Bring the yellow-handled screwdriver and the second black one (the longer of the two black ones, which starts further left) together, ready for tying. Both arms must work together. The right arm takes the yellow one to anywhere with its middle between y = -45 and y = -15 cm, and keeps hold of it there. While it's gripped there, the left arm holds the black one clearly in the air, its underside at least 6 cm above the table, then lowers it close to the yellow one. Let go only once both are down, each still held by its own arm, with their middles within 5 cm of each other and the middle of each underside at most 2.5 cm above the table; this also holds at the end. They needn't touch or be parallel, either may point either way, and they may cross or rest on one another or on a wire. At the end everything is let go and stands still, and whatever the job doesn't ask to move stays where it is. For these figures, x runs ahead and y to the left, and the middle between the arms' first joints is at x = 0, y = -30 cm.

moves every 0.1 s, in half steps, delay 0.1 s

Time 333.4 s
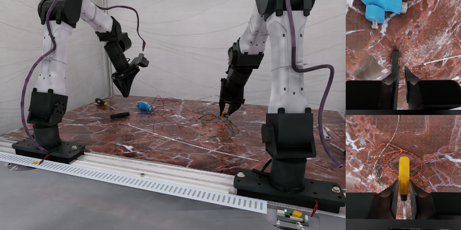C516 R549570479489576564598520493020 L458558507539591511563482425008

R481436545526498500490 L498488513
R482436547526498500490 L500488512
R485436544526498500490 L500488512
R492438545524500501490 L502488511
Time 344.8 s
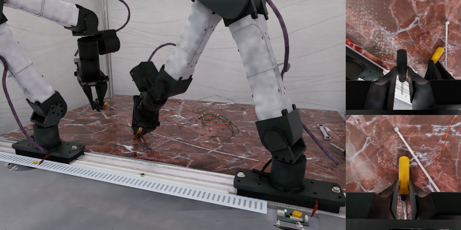C516 R474576453466558574594522526020 L440556453493597521588496547019

R501504497
R501504497
R501504497
hold
hold
R501504497
hold
R501504497
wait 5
L520518506
L539538513499498498490
L557558516499496498490
L569568523501492497490
L572568528504490495490
L557544528509490492490
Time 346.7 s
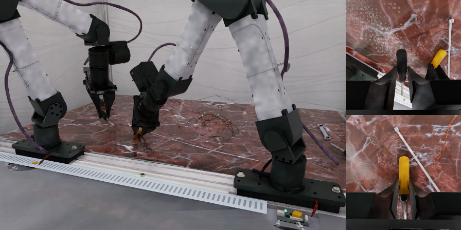C516 R474576453466558574594522526020 L446564453490598517588501547019

L550540528509492492490
L543536523509494492490
L539540521507496496490
L534540517505496497490
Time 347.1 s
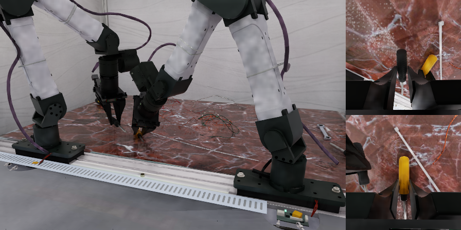C516 R474576453466558574594522526020 L453570456492598518587498549019

L527528514505496497490
L522522512506496499490
L518520510506498499490
L514522508
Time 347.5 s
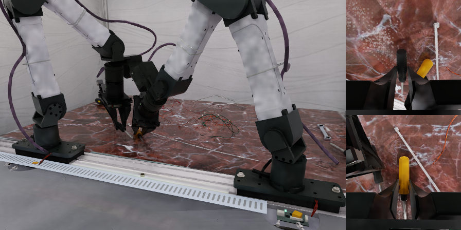C516 R474576453466558574594522526020 L457575457492598519587497550019

L513522506
L511522507
L511522507
L509518506
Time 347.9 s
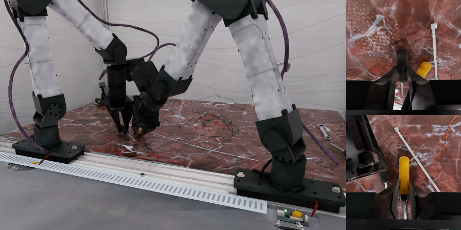C516 R474576453466558574594522526020 L459577458492598520587497550019

L507512503
L504508502
L501506502
L500506500
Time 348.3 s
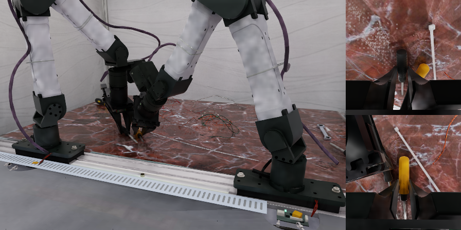C516 R474576453466558574594522526020 L460578459493598520587496550019

L500506500
L499506498
hold
hold
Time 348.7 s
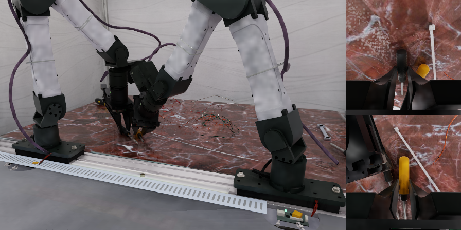C516 R474576453466558574594522526020 L460579459492598521587496550019

hold
R502502499500500500514 L500504500500498500514
R502502499500500500512 L500504500500498500513
R502502499500500500511 L500504500500500500511
R510504501
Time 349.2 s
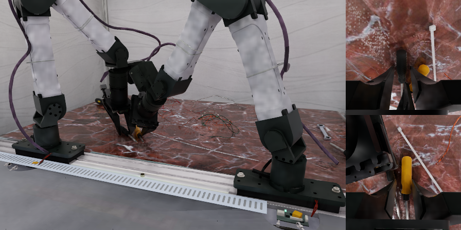C516 R472576452464557574593523527031 L460579459492597521586496550031

R510506501
R510506501
R509490504 L498486501
R508476505 L498470501
R509444504 L496438500
R513412502 L496406500
R522382493499502498506 L486380497501500497507
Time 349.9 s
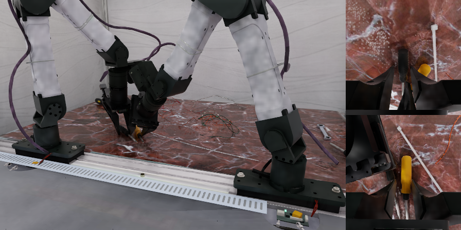C516 R473576451466559573594522527032 L459577458491598520586497550031

R522352493506502506506 L471372487501500497506
R505356508513502513517 L462410481497500502517
R503372512517504516513 L454444475494502506513
R505402511514504515509 L455468476494502509510
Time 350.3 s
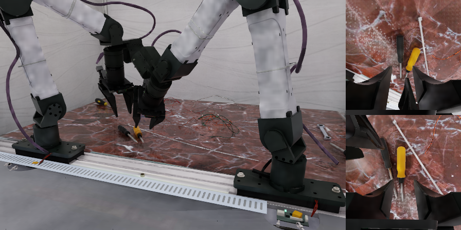C516 R479567447468565569595518526045 L459562458495597524586492550045

R508418509513504513500 L457474480494502506500
R510418508514504515500 L461474482
R508420509517504516500 L464478484
R508424509517504516500 L466484483497504502500
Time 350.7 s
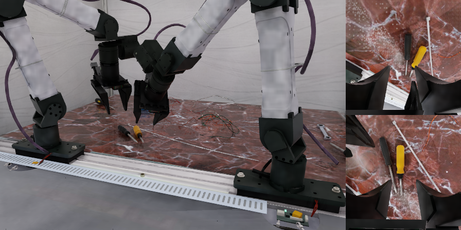C516 R481564445469565569595518526050 L455559456494597523585493551050

R506426510517504516500 L468486482496504505500
R505426511516504514500 L468486482496504505500
R504426514517504516500 L471486483497504502500
R499428517517504516500 L475488487497504502500
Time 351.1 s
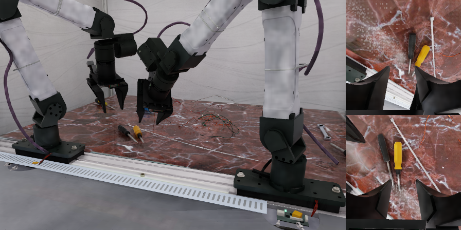C516 R483563443469565569595518526050 L452558455493597522586494551050

R496432519517504516500 L479490489497504502500
R493434523517504516500 L483492492497506502500
R491434524517504516500 L486492492497504502500
R493434523517504516500 L486494492497504502500
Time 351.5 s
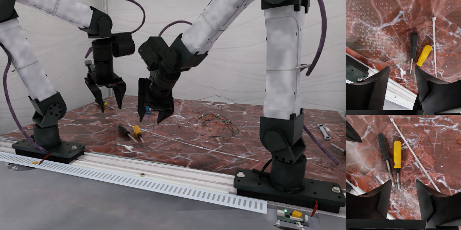C516 R484562442469565569595518526050 L451557454493597522586494551050

R491434524517504516500 L489494493
R492438521514504515500 L494496494
R494452520512504511500 L497498495
R494470518509504506500
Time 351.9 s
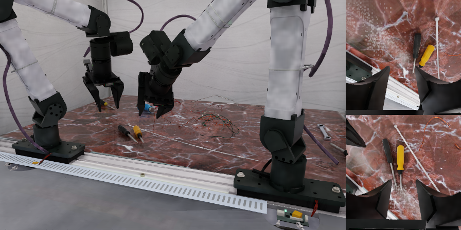C516 R483557443466561571594521527050 L449557453492597522586496550050

R495484515505502504500
R496488512
R496490512 L504498500
R496492509 L504498500
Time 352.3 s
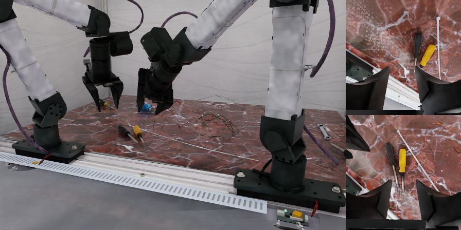C516 R483555443465559573594522527050 L449557453492597521587496550050

R500496507
R502502503
R503506501
R502506499
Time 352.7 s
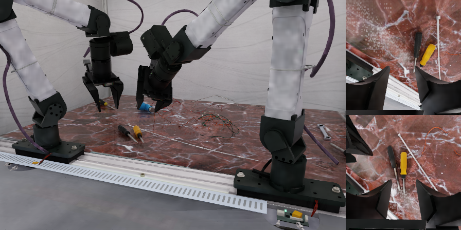C516 R482553445465558574594523527050 L449557453493597521587496550050

R502506499
R502506499
R502506499
R502506499
R499506498
R499506498
R499504498
R502502499
R500500500
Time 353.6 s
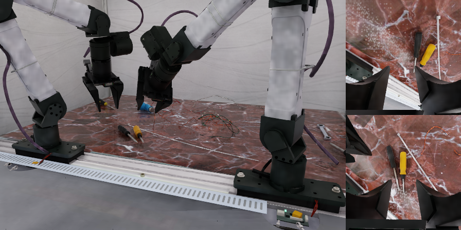C516 R482554445465558573594523527050 L449557453493597521587496550050

R501500497
R502500499
R502502499
hold
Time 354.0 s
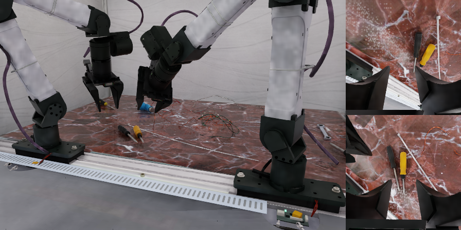C516 R482554445465558573594523527050 L449557453493597521587496550050

hold
hold
hold
hold
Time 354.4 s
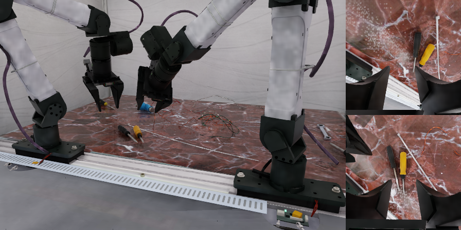C516 R482554445465558573594522527050 L449557453493597521586495550050

hold
hold
hold
hold
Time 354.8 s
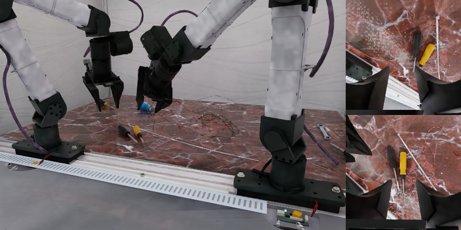C516 R482554445465558573594522527050 L449556453493597521586495550050

done
